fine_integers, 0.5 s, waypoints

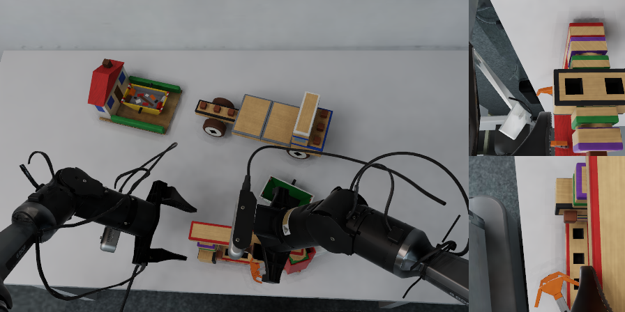R 165 5 154, 9 49 -86, 99 -14 2, 31. L 188 132 106, -9 -69 -72, 99 -15 3, 81. Camera 1 -6 849, 41 6 -91, 1 -100 -6
16540,479,15427,-20700,-18178,-5789,3100,18833,13195,10622,19224,16313,-7510,8058

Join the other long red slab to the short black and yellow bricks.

16402,314,14962,-20783,-18126,-5584,0,18396,13029,10612,19013,16381,-7798,8111
